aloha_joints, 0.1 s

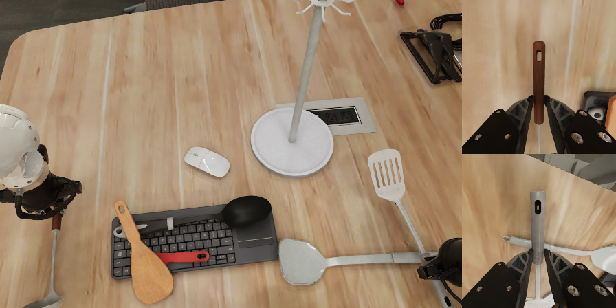R joints -163 -24 141 -124 -96 -56 12, 268 -392 75, 26 5 -96, -12 99 2, 19. L joints -18 -54 61 -69 -148 50 17, 476 331 63, 0 1 -100, 2 -100 -1, 18. Camera 95 16 800, 54 -8 -84, -14 -99 0
[-0.306, -0.941, 1.056, -1.198, -2.575, 0.873, 0.294, 0.21, -2.845, -0.411, 2.453, -2.160, -1.669, -0.986, 0.215, 0.23]

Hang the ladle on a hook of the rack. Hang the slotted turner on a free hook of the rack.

[-0.306, -0.942, 1.058, -1.198, -2.576, 0.873, 0.293, 0.00, -2.824, -0.420, 2.452, -2.158, -1.580, -0.981, 0.262, 0.00]
